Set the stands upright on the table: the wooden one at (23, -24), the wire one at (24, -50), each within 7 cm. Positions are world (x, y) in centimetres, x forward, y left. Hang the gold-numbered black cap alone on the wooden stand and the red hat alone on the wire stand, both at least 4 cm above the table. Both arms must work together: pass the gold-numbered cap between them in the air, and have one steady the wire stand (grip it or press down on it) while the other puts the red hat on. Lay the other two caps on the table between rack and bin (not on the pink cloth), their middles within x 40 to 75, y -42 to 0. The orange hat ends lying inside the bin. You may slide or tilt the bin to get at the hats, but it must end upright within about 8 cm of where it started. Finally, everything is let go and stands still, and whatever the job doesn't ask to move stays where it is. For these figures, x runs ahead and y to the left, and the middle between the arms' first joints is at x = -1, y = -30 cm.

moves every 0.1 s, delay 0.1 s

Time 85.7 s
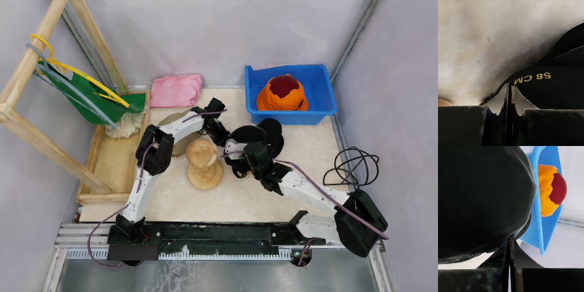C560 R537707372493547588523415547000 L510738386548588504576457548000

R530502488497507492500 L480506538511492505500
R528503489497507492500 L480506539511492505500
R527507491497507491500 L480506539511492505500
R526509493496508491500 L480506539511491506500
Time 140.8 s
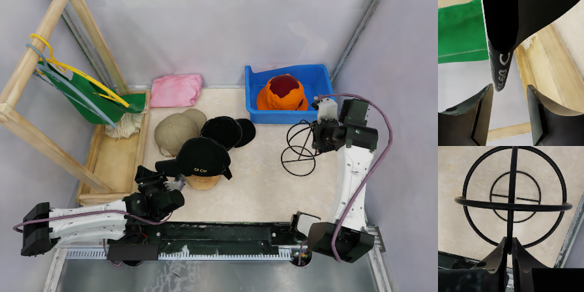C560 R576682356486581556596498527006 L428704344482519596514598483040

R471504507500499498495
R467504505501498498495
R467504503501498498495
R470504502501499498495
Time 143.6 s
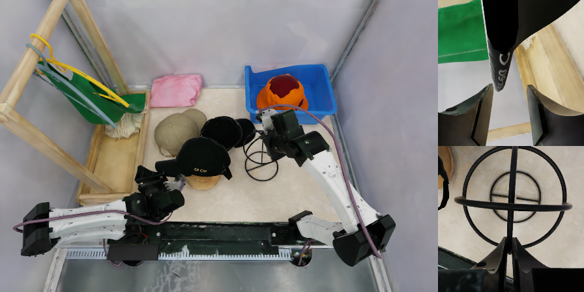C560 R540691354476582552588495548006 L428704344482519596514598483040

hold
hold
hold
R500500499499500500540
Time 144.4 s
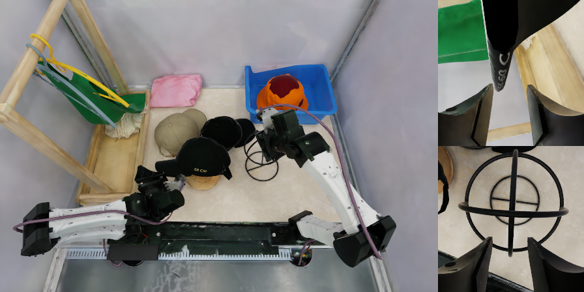C560 R540690355476580554588494547045 L428704344482519596514598483040

R501503497497500499500
R501503497497500499500
R501503497
R501503497
R501502498
hold
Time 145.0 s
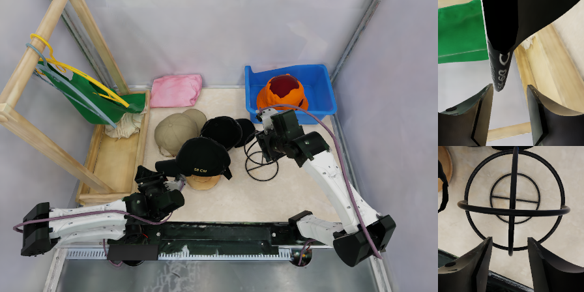C560 R540691355477582553588495547045 L428704344482519596514598483040

hold
hold
hold
hold
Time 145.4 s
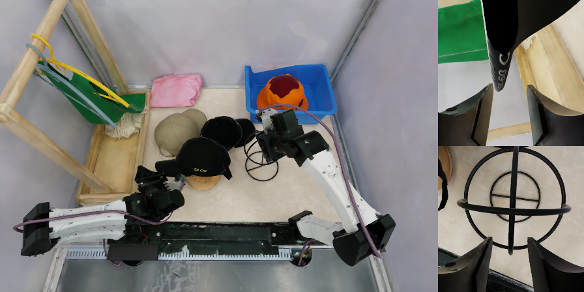C560 R541691354477582552588495547045 L428704344482519596514598483040

R502487495 L505480501497500497494
R504474491 L511460502495501493494
R508461490 L520454509492499487489
R511457489498500500500 L524460515490496482493
R512472490496500499500 L516481513489496487495
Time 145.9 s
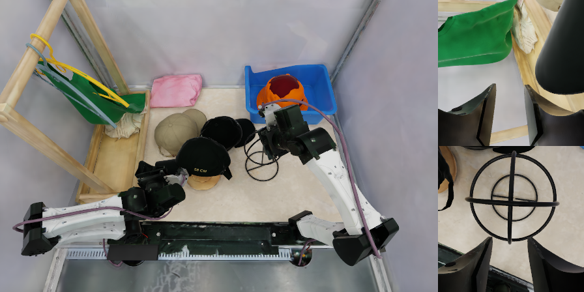C560 R541681354476580555588494547045 L432694345484524596522595480030

R518486502492502499492 L517493515489497488495
R524497513490503499492 L520495517490498486500
R527497524489503500494 L524489521492497482500
R526500531492502500495 L530487526493496479500
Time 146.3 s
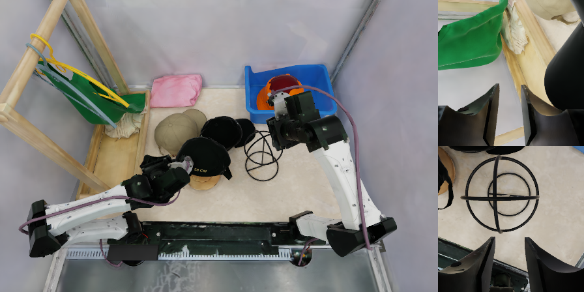C560 R547674357479582553591497541037 L436691350482535592531591471024

R522503531494501501495 L535489529494497477500
R521507532496501500500 L536489531495497476500
R513506521 L528490523497499480500
R513507524499500500495 L530490525498499480493
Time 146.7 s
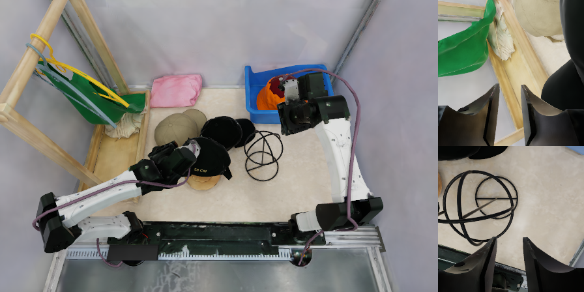C560 R555674368483586548594500534033 L444690358483545588545583466024

R514507527500501500495 L532489528498499479493
R518508537501503500500 L538487537498498477495
R515507531 L532488530500498480500
R514508533503502499500 L532488529500499480500
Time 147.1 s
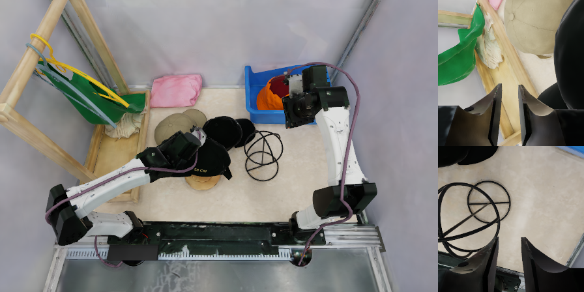C560 R560677375485588546596501529028 L451690366487551585556575463017

R515507534505502499500 L533488530500499479500
R519507542506503499500 L538486538500498477500
R517506536505503499500 L531487532501498480500
R517508537505503499494 L532489532501499480495
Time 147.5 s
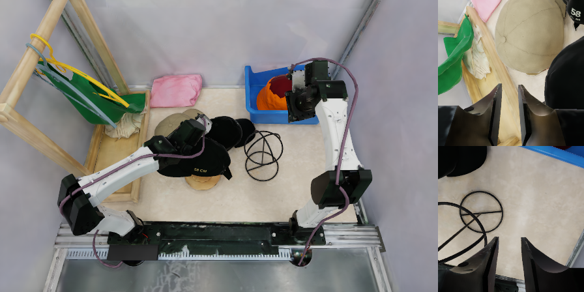C560 R564681384488588547597501524028 L458690374492555583565566462017

R517507537506503499494 L533489533501499480495
R522507543507504499495 L539487540501499478500
R519506536506504499500 L532487533502499481500
R520508536506504499500 L533489532501500481500
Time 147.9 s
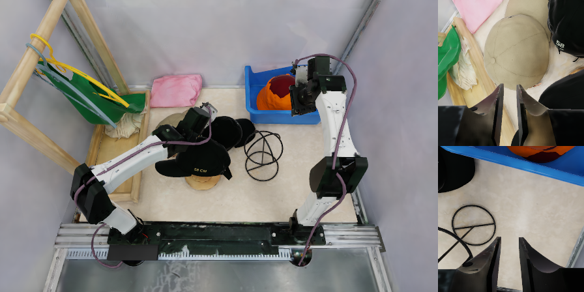C560 R568684392490587548598500521023 L465691381497558581572557462013

R519508536507504499500 L534489533501500480500
R523508542508505499500 L539487540501499478500
R521506535507505499500 L531488533502499481500
R521508536507505500495 L532491531501500481500
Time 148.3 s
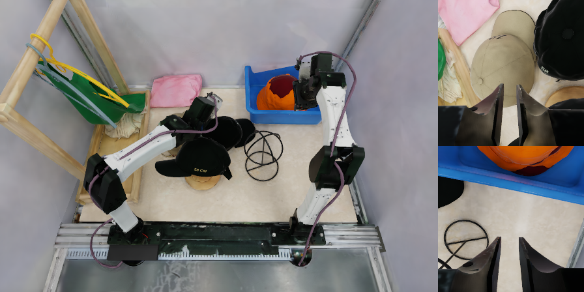C560 R573688402492586551599500516022 L473692390504560580579547461013

R522508536507505500495 L534490532501500480500
R525508542509506500500 L541489539501500478500
R521507535507506500500 L534489533501500481500
R522509534507506501500 L534493530500500481495
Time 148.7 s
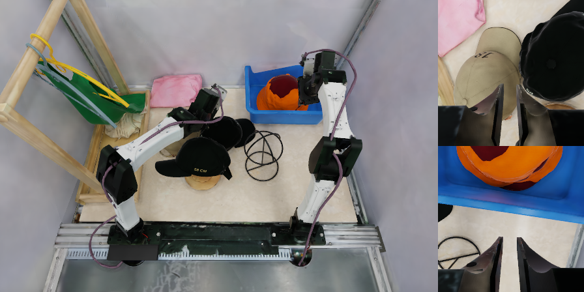C560 R580693412495584554599499511018 L482695399511562578585535460013

R522507535508506501500 L535493529500500481495
R527507541510507501500 L541492535500500479500
R523506533508506501500 L533492529501500482500
R524508533508505501495 L534495527500500482500
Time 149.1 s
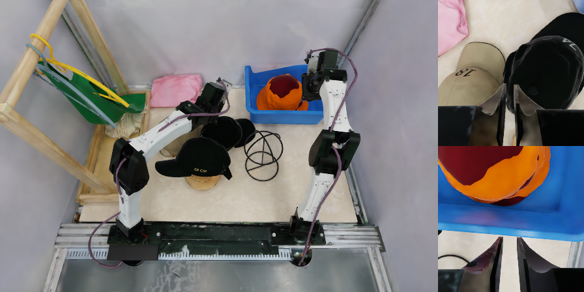C560 R586697421498582557600499505018 L491698406518563576589523460006

R524508533509505501495 L536496526499501481500
R527508539510506502500 L544494531499501478500
R523507532509505502500 L534494525500501482500
R525508532509505502500 L534498522498500482500
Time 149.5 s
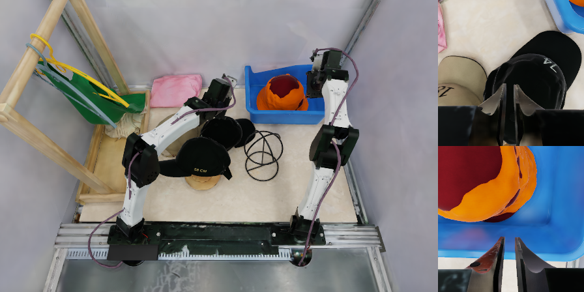C560 R593701429500579561600500499013 L500702412526563573590511459006

R525509531510504502500 L536498520498501481500
R528508537511505502500 L544497524498501479500
R524505531510504502500 L535497518498501482500
R521512528509504502500 L534502518498501483494
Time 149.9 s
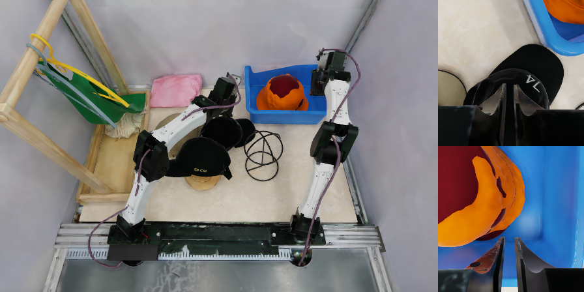C560 R600706437503576565600502494013 L509707417533563570591498459006

R516518524508503502500 L535504517498501484494
R514519525509502502500 L537502520499501483500
R509528521507501501500 L533507518500501486500
R505533515505501501500 L526510514501501489500
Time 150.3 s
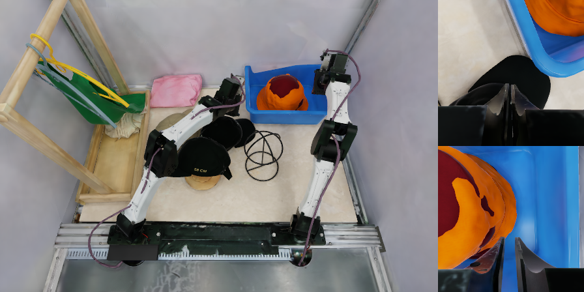C560 R604709442504573568600503491013 L516713421538563568591489459000

R501533510504501501500 L521505512502501491500
R500522509504500501500 L519493511504502491500
R501516509505500500500 L516482511505502491500
R501511509505500500500 L514476509506502492500
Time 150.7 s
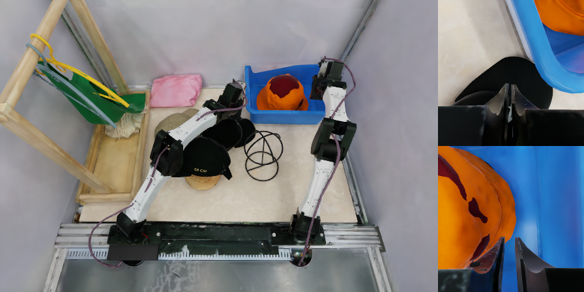C560 R605720444504573569599504489013 L519724423539565565591485460000

R500514507504500500500 L514474509506501492500
R500513505503500500500 L513476508505501493500
R500512505 L512477508505501493500
R499513505 L509481507504501494500
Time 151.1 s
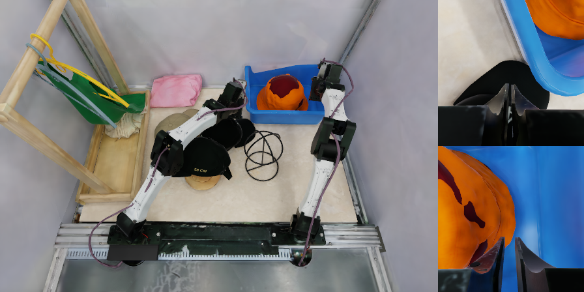C560 R605722445505571570599504489013 L521721424541562567590483460000

R498514504 L506491503502501496500
R498514504 L503497500
R498513503 L502498500
R498509504
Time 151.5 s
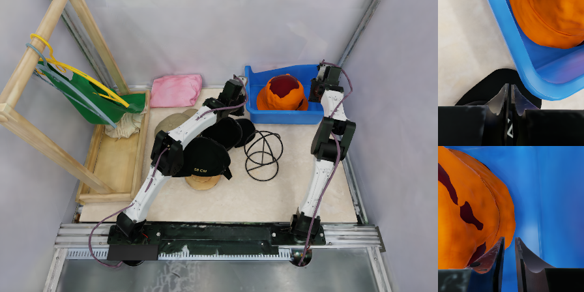C560 R605724445505571570599504489013 L523718425544559568589481459000

R498507504
R498508503
R498508503
R498508503
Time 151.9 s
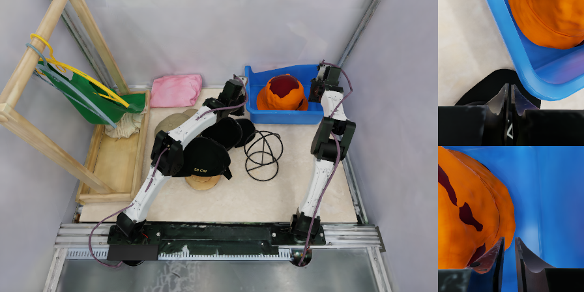C560 R605725446505571571599504489013 L523718425545558568589480458000

R498507502
R498505501
R497502501
R498499501
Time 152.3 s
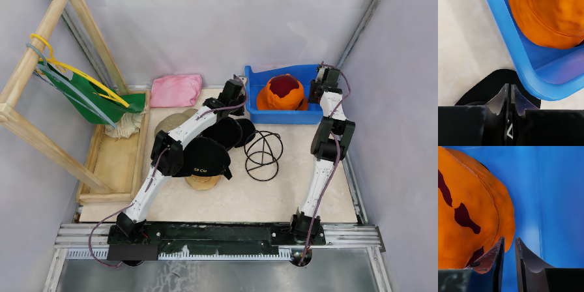C560 R605727446505570571599504489013 L523718425545558568589480458000

R498498501
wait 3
R494506499499498501500
R488513500498496502500
R479512501497491503500
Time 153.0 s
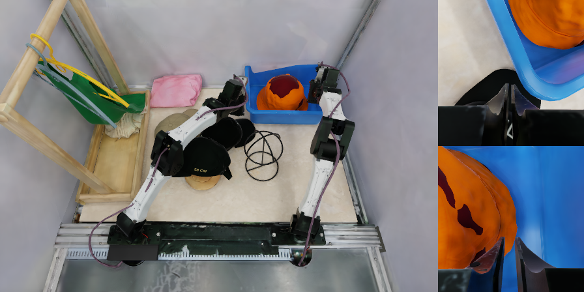C560 R605727446505570571599504489013 L523718425545558568589480458000

R473509503497487503500
R472502503497487503500
R475492503498488502500
R476485502499490502500
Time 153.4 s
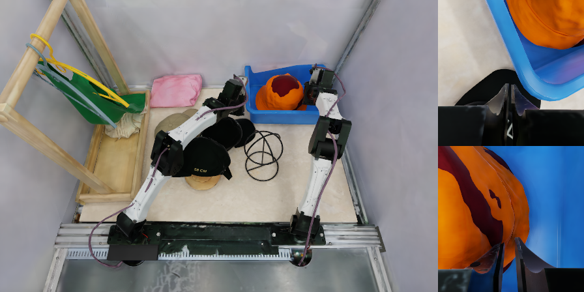C560 R599731447497572569600507496013 L523717425545558568589480458000

R474483502499491502500
R472483503500491501500
R471481504500491501500
R471480505501491502500
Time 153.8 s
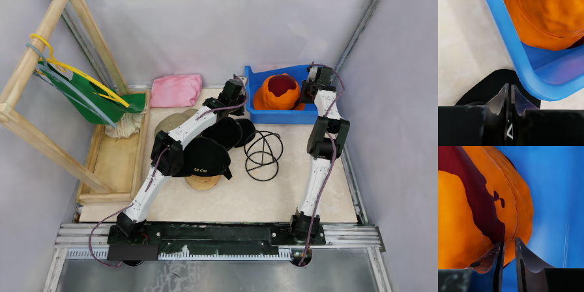C560 R595729447493573568600508501013 L523717425545558568589480458000

R471478507502491502500
R471478507502491502500
R470480506502491502500
R474485506502492502500
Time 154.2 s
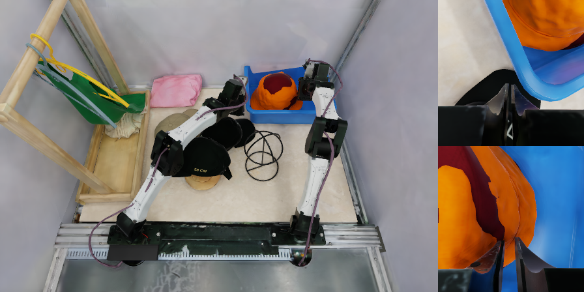C560 R590725448491573567600509504013 L523717425545558568589480458000

R478489504502492502500
R489496503501494502500
R498503501501495502500
R504508500501495502500
